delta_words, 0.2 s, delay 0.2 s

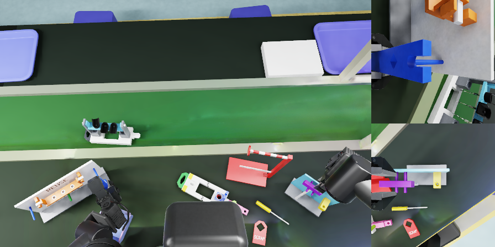R 458 1031 191, -8 99 -10, -61 -13 -78, 27. L -350 1200 218, -39 71 59, 84 0 54, 29. Camera 1252, -2 92 38, 100 2 0

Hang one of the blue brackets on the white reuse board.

R right 0 tipaway 0 open 1 L left 4 down 1 away 7 tipaway 0 close 29
